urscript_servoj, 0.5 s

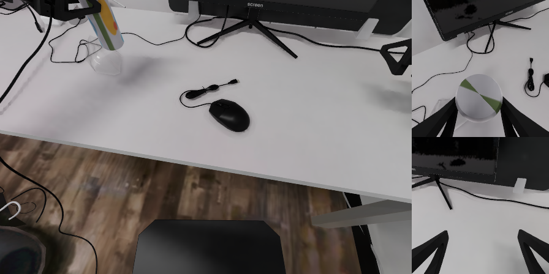R joints -59 82 76 -110 -88 -20 6, 588 -409 142, 92 13 -38, 12 -99 -4, 89. L joints 68 -63 -62 94 83 -17 -42, 632 262 204, 59 -59 -55, -70 -71 0, 52. Torso joints 140. Base. Camera 219 25 388, 50 -1 -87, 1 -100 1
servoj([-1.0272, 1.4268, 1.3284, -1.9133, -1.5313, -0.3518, 0.1079]) # right
rq_move(27) # right
servoj([1.1829, -1.1004, -1.0881, 1.6433, 1.4529, -0.2898, -0.7341]) # left
rq_move(121) # left
set_torso([0.140])
set_base([0.000, 0.000, 0.0000])

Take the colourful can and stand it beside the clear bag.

servoj([-1.0268, 1.4342, 1.3276, -1.9104, -1.6129, -0.5253, 0.1659]) # right
rq_move(26) # right
servoj([1.1467, -1.2200, -1.0744, 1.6552, 1.4645, -0.2453, -0.6960]) # left
rq_move(226) # left
set_base([0.000, 0.000, -0.0007])
